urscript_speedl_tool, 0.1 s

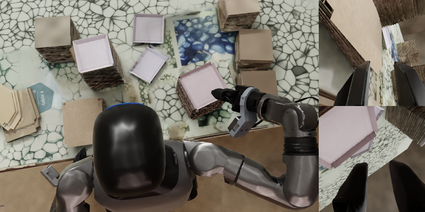R 149 734 225, -62 68 40, -78 -60 -19, 19. L -219 876 90, 23 17 96, 38 -92 7, 21. Camera 948, 0 97 25, 100 0 0

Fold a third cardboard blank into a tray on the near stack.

speedl(in_tool([0.000, 0.000, 0.000, 0.00, 0.00, 0.00]), a=5) # right
rq_move(191) # right
speedl(in_tool([0.001, -0.041, 0.029, 0.14, 0.36, -1.00]), a=5) # left
rq_move(189) # left
